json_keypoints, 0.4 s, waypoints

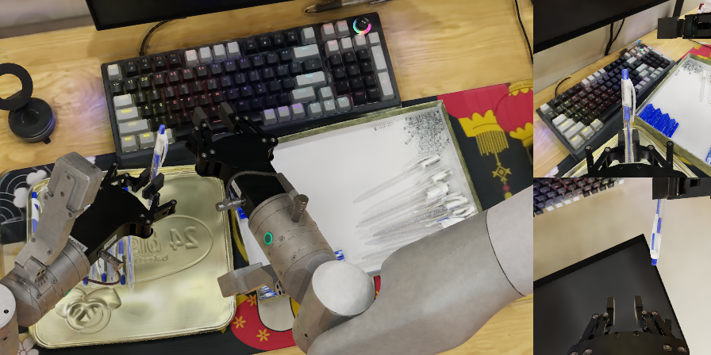R 476 25 227, 90 34 -27, -23 91 35, 23. L 453 109 127, 67 -64 -39, -67 -74 7, 8. Camera 108 18 1075, 33 -4 -94, -13 -99 0
{"right": {"points": [368.1, -15.4, 260.4, 481.1, 5.7, 219.9, 471.0, 44.9, 235.1]}, "left": {"points": [372.7, 185.4, 173.4, 443.4, 98.5, 128.0, 462.1, 119.5, 125.9]}}

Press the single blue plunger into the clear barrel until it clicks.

{"right": {"points": [367.9, -77.1, 269.5, 481.4, -57.0, 229.3, 471.0, -16.6, 244.9]}, "left": {"points": [368.1, 176.7, 179.9, 433.6, 99.5, 114.7, 446.5, 114.7, 112.7]}}
